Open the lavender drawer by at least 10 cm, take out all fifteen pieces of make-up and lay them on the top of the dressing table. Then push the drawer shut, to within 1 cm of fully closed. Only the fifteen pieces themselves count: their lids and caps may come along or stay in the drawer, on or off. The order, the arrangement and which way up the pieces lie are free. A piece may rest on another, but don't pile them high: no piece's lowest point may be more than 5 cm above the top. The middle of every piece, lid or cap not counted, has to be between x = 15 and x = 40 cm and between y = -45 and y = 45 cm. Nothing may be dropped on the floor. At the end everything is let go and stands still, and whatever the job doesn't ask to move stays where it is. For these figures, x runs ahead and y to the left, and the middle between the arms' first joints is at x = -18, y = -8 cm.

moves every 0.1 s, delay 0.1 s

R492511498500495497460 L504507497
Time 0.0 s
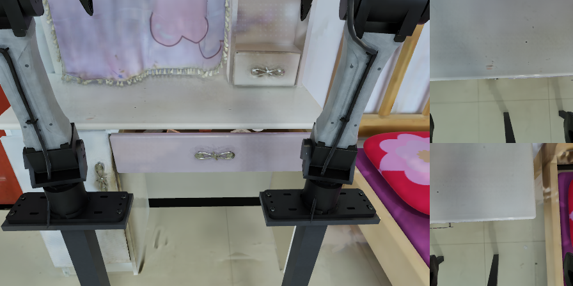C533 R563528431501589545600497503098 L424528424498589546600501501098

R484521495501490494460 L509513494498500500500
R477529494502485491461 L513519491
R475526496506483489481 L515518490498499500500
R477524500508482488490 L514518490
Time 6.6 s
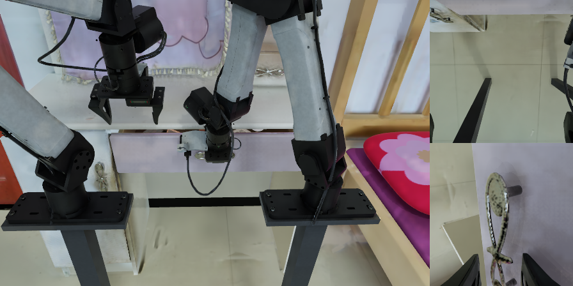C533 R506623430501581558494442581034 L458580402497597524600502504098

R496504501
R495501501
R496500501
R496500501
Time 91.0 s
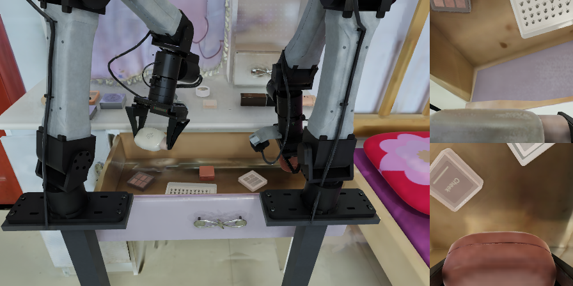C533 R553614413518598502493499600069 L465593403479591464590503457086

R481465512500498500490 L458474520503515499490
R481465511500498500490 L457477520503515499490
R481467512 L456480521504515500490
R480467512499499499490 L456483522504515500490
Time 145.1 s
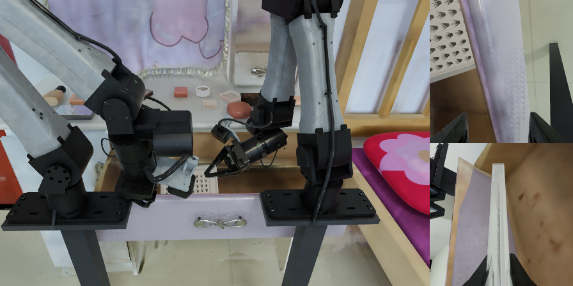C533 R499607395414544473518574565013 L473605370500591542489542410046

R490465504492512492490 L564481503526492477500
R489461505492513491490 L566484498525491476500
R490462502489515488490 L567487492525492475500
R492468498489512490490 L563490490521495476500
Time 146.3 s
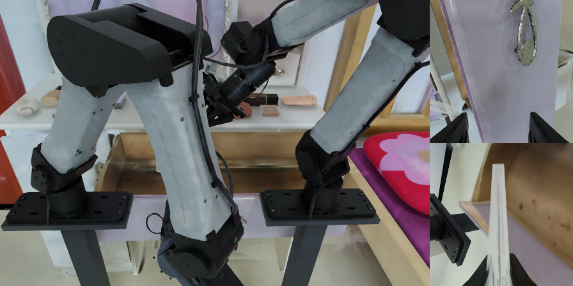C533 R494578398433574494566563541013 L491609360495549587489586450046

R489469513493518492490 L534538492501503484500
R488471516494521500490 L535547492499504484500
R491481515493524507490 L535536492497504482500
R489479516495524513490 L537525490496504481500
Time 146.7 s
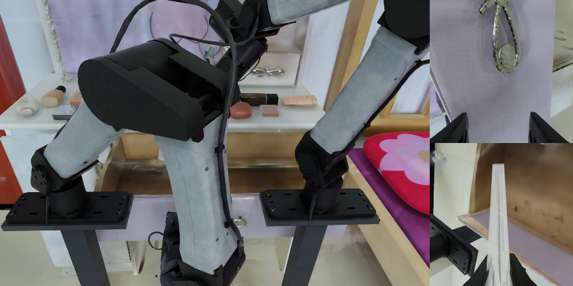C533 R493573401441581501579557523013 L490618361493545589487588455046

R484477520498524517490 L538515490495505480500
R481476523500524520490 L536512491496505481500
R479475527501525521490 L535511491496505483500
R478473529502525522490 L534510492497504483500
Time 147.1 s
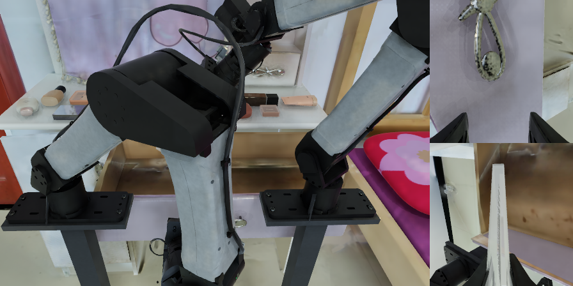C533 R493572405437576514577564500013 L492620360495546589490588454046

R477471531503525523490 L531510492497504485500
R477470533504524524490 L523509495498503488500
R478470534505524524490 L515508497498502491500
R478469535505525524490 L509506498498501494500
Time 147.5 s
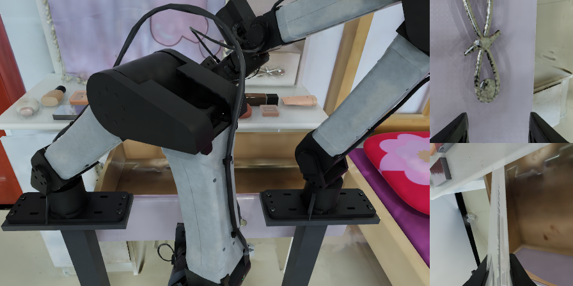C533 R490572412434569530567572479013 L498621358503547588497588453046

R478468536505525524490 L505505498498500496500
R478469536505525524490 L502503499
R481472536505525524490
R482473536505525524490
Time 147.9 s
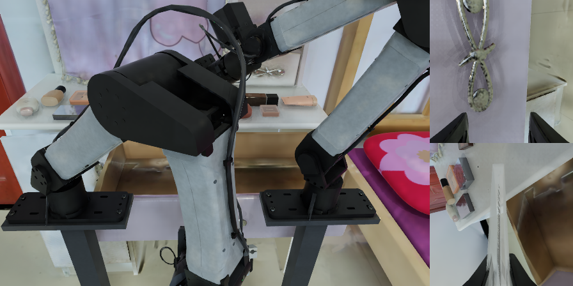C533 R488571419436562546550579464013 L500622358506548587501588452046

R483473535506526524490
R484472535506526524490
R484475541505524521490
R486479549503522519490
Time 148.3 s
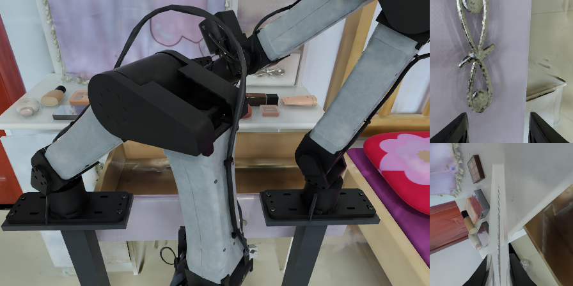C533 R486574428446557562530582451013 L500622358505548587501588452046

R486477541504515516490
R485475542505512515490
R486477545505512514490
R485480543505510513490
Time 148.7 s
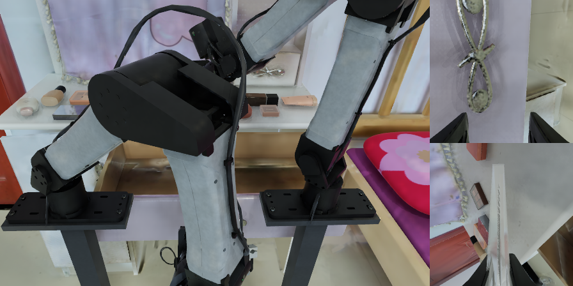C533 R485577438453557567520581445013 L500622358505548587501588452046

R486489540504510512490
R487491536504508511490
R487492535504508511490
R488487529505506510490
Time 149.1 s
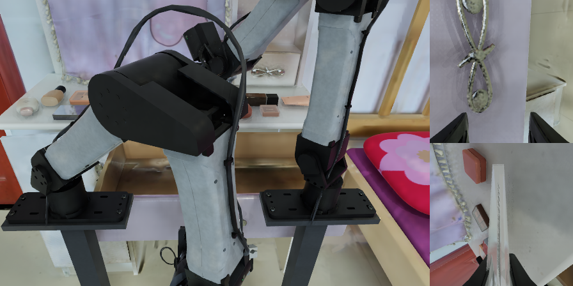C533 R484581446458558570513580441013 L500622358505548587501588452046

R490492520505504509490
R491496514505502507490
R492499512505500506490
R493501510504500505490
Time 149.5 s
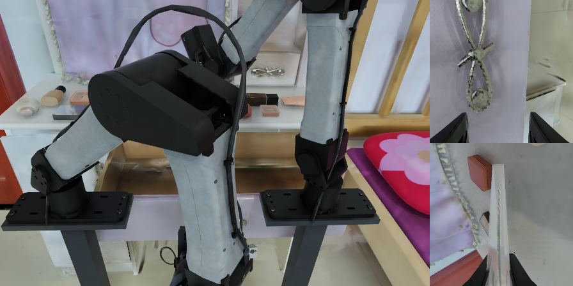C533 R483582449459555572508581442013 L499622358505548587500587452046

R495503509503499505490
R495505507503499504490
R496507505502499503490
R496509503502499502490
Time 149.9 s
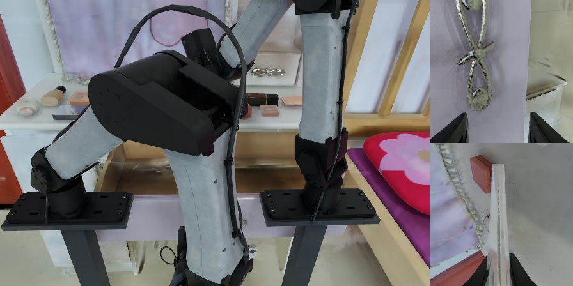C533 R482583451458553574506583444013 L499622358505548587500587452046

R497509502
R498508501
R499507500
R499507500
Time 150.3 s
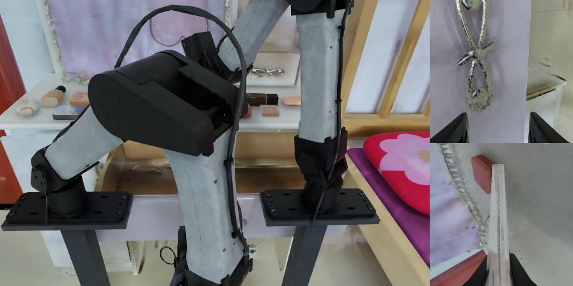C533 R482584452458551575504584445013 L499622358505548587500587452046

R499507500
R499506499
R500506499
R500505498
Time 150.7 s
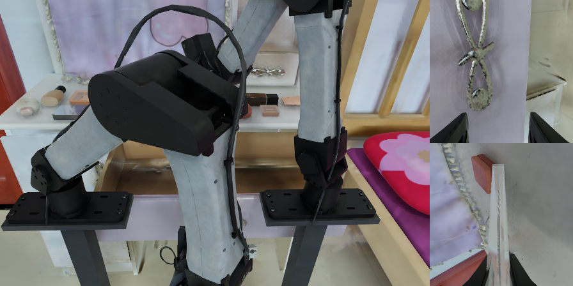C533 R481584452457550575504584446013 L499622358505548587500587452046

R500505498
R500505498
R500505498
R501505498
R501504498
R501504498
R500504498
R501504498
R500504498
R501504498
R501504498498499499532
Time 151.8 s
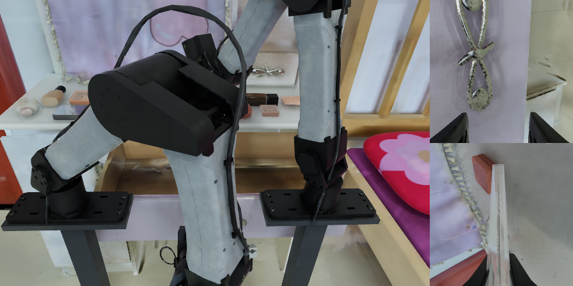C533 R481584452457550575504584446013 L499622358505548587500587452046

R500504498498499499532
R499499500500500501523
R495480508506501505500
R492472511509501507500
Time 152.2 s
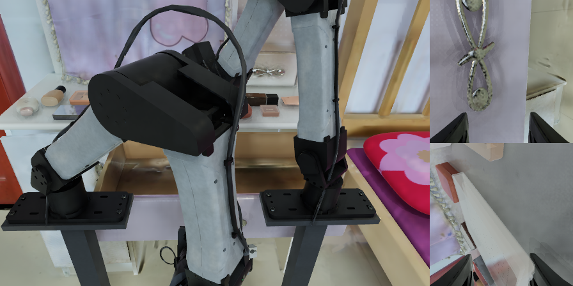C533 R483593449459560569511578439044 L499622358505548587500587452046

R492472511508501507500
R493481508508501507500 L500500507
R494491504507501506500 L500500514
R495501499506501505500 L501500520
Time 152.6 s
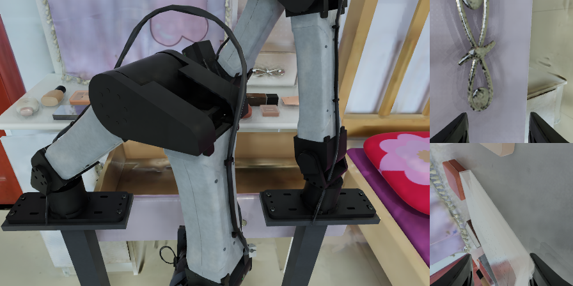C533 R482589450457555572508581442044 L498622360502548588500588452046

R499514494503501503500 L506499519500502499500
R501517485 L511498516500503497500
R500512478 L515497514500504495500
R500503474 L516498513500504495500
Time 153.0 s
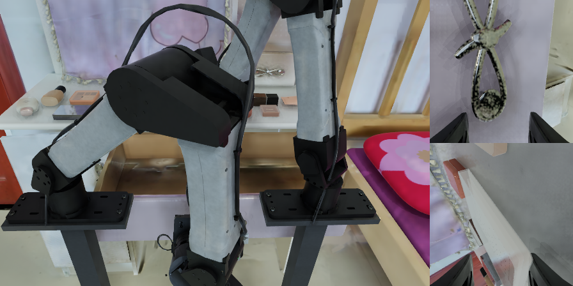C533 R483594446456554572507582443044 L495624367498547588498588453046

R500496475 L516499513500504495500
R506483476502502501500 L514499518501503496500
R510475477502503501500 L510498523503503497500
R519469480501501499500 L508497529504502498500
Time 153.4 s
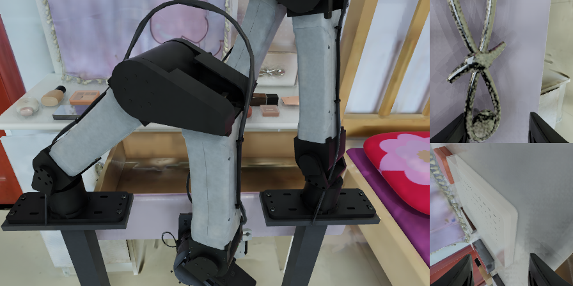C533 R482589439454550573505584445044 L498626369501550586500586450046

R526472481500500495500 L507496532506502499500
R526486483498499493500 L507495528505502499500
R526499485497493485500 L507496530505502500500
R528510487497488478500 L507497532505503500500
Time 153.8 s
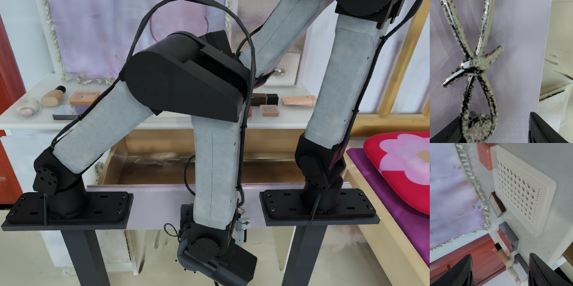C533 R487575435453546575504586450044 L497626377500548588501588452046

R531514486498484474500 L508497539505502500500
R530513484499480473500 L508497543505502500500
R530515482499478472500 L508497544505502501500
R529516481499477472500 L509497544504502501500
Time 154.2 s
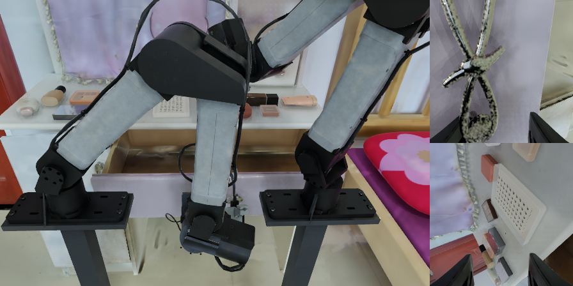C533 R497573435454554571527584454044 L497626389498545589502589455046

R528516481499477472500 L510497543504502501500
R527514481499476473500 L510497543503502501500
R526511482499476473500 L511497543503502501500
R525507483500476474500 L511497544504501500500
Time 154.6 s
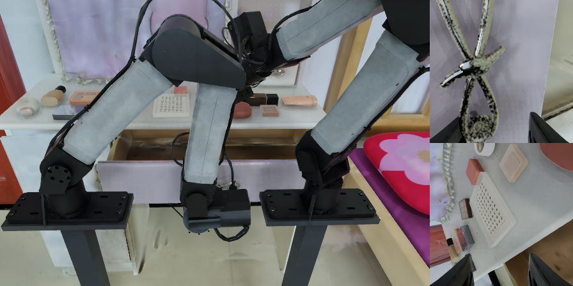C533 R507575432457564564554575462044 L496626401496543590500590456046

R524502484501475475500 L511497544504501500500
R525502484501475476500 L510497545504501500500
R525502484501475476500 L510498545503501500500
R525502484501475476500 L511498545503501498500
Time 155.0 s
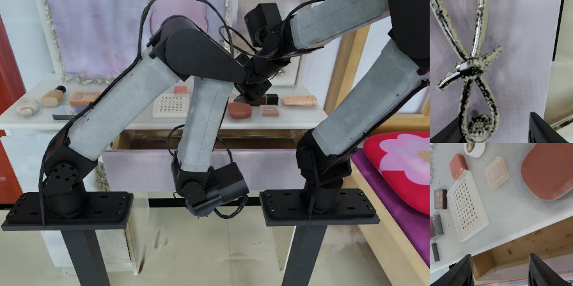C533 R516573430461571558576561476044 L495626413492540591497591460046

R525501484501475476500 L512498546502502498500
R525500484501476476500 L513498546502502497500
R525499484500476477500 L513498542502502497500
R526499484500476477500 L513498537502503496500
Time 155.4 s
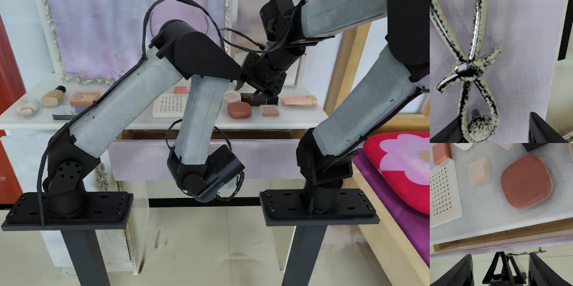C533 R525572428467578553590542494044 L495626425488537592497592462046

R526499485500476477500 L514498531501504496500
R526499484500475477500 L514498528500505496500
R524499484500476479500 L514499526500505495500
R521499486500479481500 L514499525500505495500
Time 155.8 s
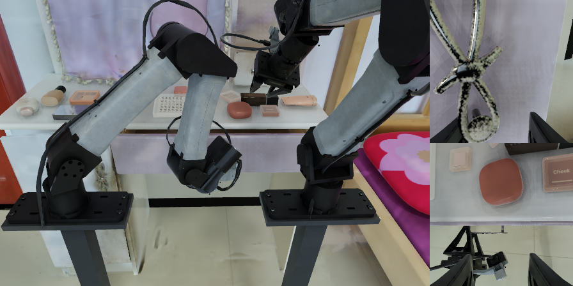C533 R534571427475583549597522512044 L494626431487536592495593463046

R517499487500481484500 L515499523501504494500
R510500489499486489500 L515499518500505494500
R500500500500500500500 L500500500500500500500
R500500500500500500500 L500500500
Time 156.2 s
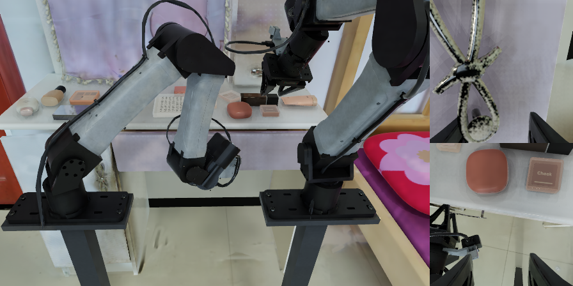C533 R538571425479585547596510525044 L494626433486536592495593463046

hold
hold
hold
L503496491
L504492481
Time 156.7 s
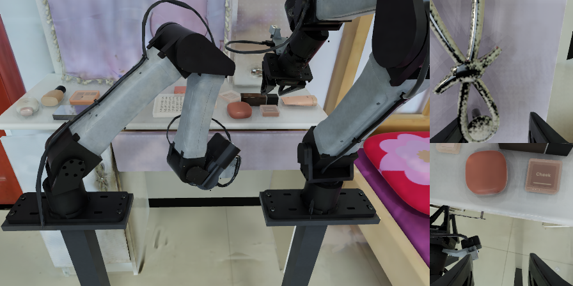C533 R538570425479585548597511524044 L494626433486536592495593463046

L502483468
L501475458
L492465456
L485454463503498496500
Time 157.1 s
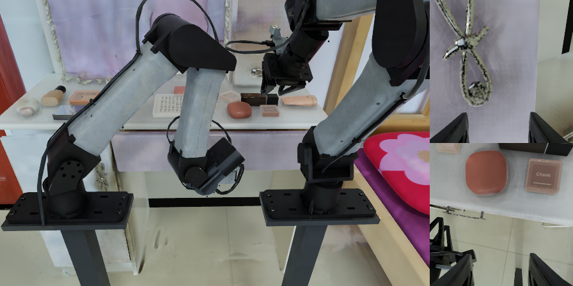C533 R538570425479585548597511524044 L493623420487540591488590459046

L484450473505496493500
L484454477505496493500
L490470486505497495500
L495482493504498496500
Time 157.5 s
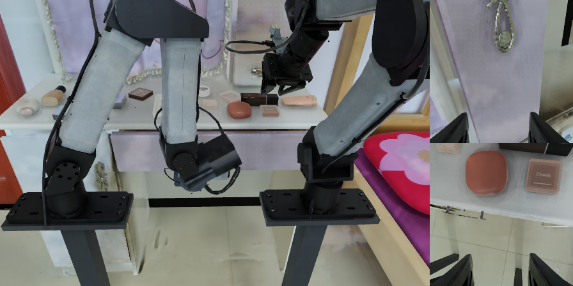C533 R538570425479585548597511524044 L487610412486539591492591460046

L500490499504498496500
L503490501504499495500
L506489502505499495500
L507489502505500494500
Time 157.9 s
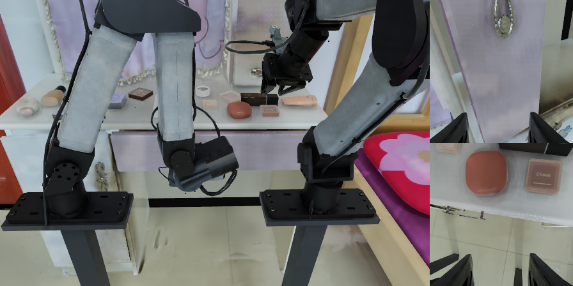C533 R538570425479585548597511524044 L485610411484539591491591459046

L508489502505500494500
L508491502504500495500
L506494501502500496500
L504497501
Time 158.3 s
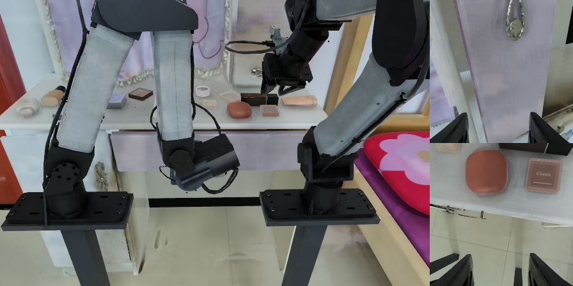C533 R538570425479585548597511524044 L486608412485536592494593463046

L503499501
hold
hold
hold
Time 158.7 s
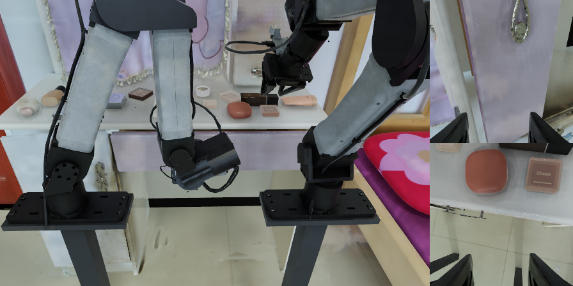C533 R538570425479585548597511524044 L487607412486536592496593463046

hold
hold
hold
hold
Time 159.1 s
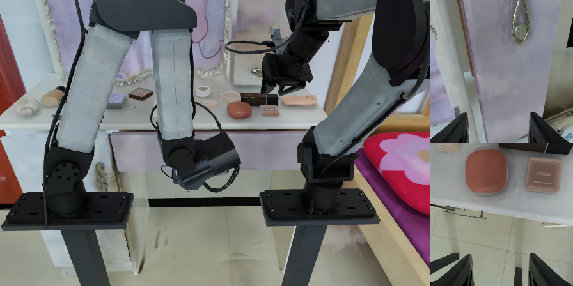C533 R538570425479585548597511524044 L487607412486536592496593463046

hold
hold
hold
hold
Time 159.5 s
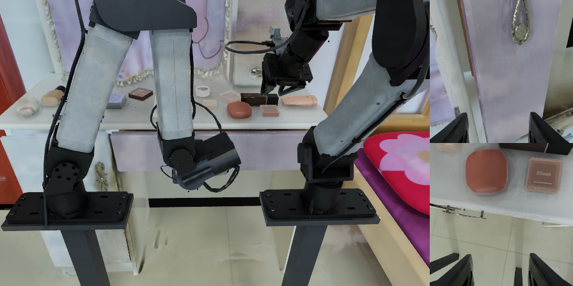C533 R538570425479585548597511524044 L487607412486536592496593463046

hold
hold
hold
hold
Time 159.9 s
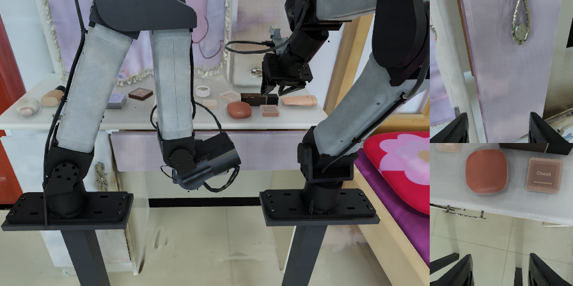C533 R538570425479585548597511524044 L487607412486536592496593463046

done
